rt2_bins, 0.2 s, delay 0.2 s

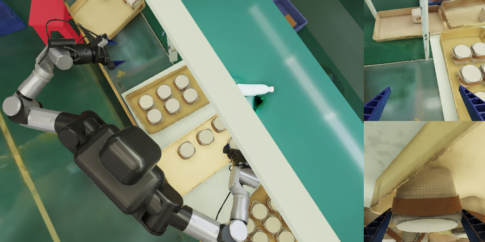R 440 -315 70, 42 27 -87, -53 85 0, 94. L 343 429 338, 77 -29 -57, -36 -93 -2, 103. Camera 160 -156 1404, 13 12 -98, 68 -73 0

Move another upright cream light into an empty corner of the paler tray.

0 127 129 164 128 129 128 22 128 128 128 128 128 128 0
